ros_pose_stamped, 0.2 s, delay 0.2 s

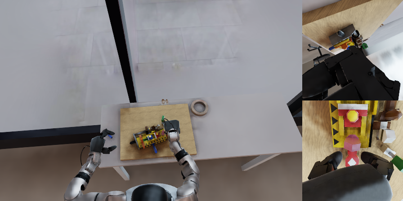R 374 -114 49, -2 0 -100, 95 31 -2, 38, tips -12 52 128, -13 99 125, -47 34 57. L 308 189 152, 28 -88 -39, 90 11 42, 54, tips 30 44 122, 32 108 127, 51 33 44. Camera -41 -21 1173, 49 0 -87, -3 -100 -2
right_pose: {position: {x: 0.3745, y: -0.1141, z: 0.0490}, orientation: {x: -0.587, y: -0.809, z: 0.005, w: 0.008}}
right_gripper: {position: 0.0383}
right_thumb: {thumb_x: -0.0125, thumb_y: 0.0523, thumb_z: 0.1280}
right_index: {index_x: -0.0134, index_y: 0.0987, index_z: 0.1252}
right_middle: {middle_x: -0.0473, middle_y: 0.0345, middle_z: 0.0569}
left_pose: {position: {x: 0.3075, y: 0.1891, z: 0.1519}, orientation: {x: 0.634, y: 0.541, z: -0.214, w: 0.510}}
left_gripper: {position: 0.0543}
left_thumb: {thumb_x: 0.0296, thumb_y: 0.0444, thumb_z: 0.1216}
left_index: {index_x: 0.0320, index_y: 0.1084, index_z: 0.1273}
left_middle: {middle_x: 0.0510, middle_y: 0.0332, middle_z: 0.0445}

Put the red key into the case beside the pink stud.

right_pose: {position: {x: 0.3780, y: -0.1222, z: 0.0522}, orientation: {x: -0.598, y: -0.801, z: 0.003, w: 0.001}}
right_gripper: {position: 0.0453}
right_index: {index_x: -0.0133, index_y: 0.0985, index_z: 0.1251}
left_pose: {position: {x: 0.3075, y: 0.1892, z: 0.1520}, orientation: {x: 0.634, y: 0.541, z: -0.214, w: 0.510}}
left_gripper: {position: 0.0602}
left_thumb: {thumb_x: 0.0293, thumb_y: 0.0453, thumb_z: 0.1216}
